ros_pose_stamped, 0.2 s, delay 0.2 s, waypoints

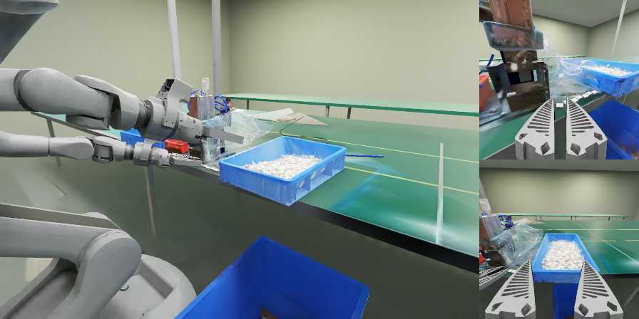R 343 -263 187, 94 -1 -34, -1 -100 0, 119. L 473 15 19, 85 -47 -25, -49 -87 0, 28. Camera -143 -750 342, 72 63 -31, 66 -75 0
right_pose: {position: {x: 0.3433, y: -0.2633, z: 0.1869}, orientation: {x: 0.818, y: -0.004, z: 0.575, w: 0.001}}
right_gripper: {position: 0.1190}
left_pose: {position: {x: 0.4735, y: 0.0152, z: 0.0195}, orientation: {x: 0.765, y: -0.198, z: 0.593, w: 0.154}}
left_gripper: {position: 0.0283}

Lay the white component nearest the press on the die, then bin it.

left_pose: {position: {x: 0.4744, y: 0.0156, z: 0.0141}, orientation: {x: 0.765, y: -0.196, z: 0.595, w: 0.152}}
left_gripper: {position: 0.0293}
